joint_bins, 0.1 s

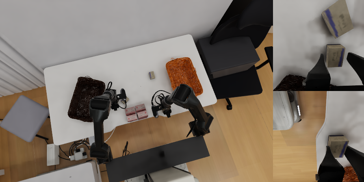R joints 45 124 -37 -38 15 -10, 179 -167 32, 2 -17 -98, 100 -1 2, 36. L joints -22 130 -63 0 26 66, 315 172 29, -1 0 -100, -100 2 1, 59. Camera -56 113 1428, 28 -8 -96, -26 -97 0

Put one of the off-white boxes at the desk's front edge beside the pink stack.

128 128 128 128 128 128 124 128 128 128 128 128 128 50
